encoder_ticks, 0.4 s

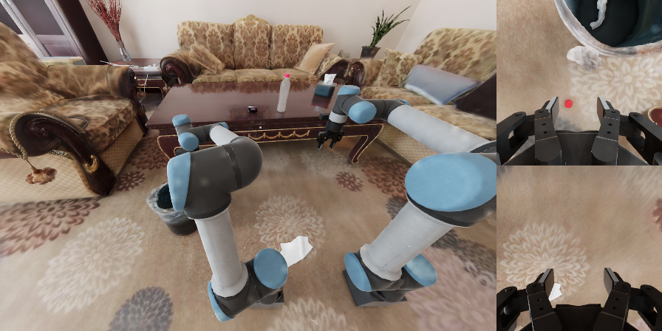R joints -178 -83 85 -92 -90 -8, 540 -104 475, -1 0 -100, 17 -99 0, 60. L joints -156 -68 85 -107 -94 -146, 529 616 343, 2 -7 -100, 18 98 -7, 47. Camera -164 341 970, 74 -2 -67, -1 -100 2
19,1106,3012,1005,1023,1955,60,276,1277,3018,834,976,391,47

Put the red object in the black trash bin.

19,1106,3012,1005,1023,1955,60,194,1405,3090,564,974,305,49
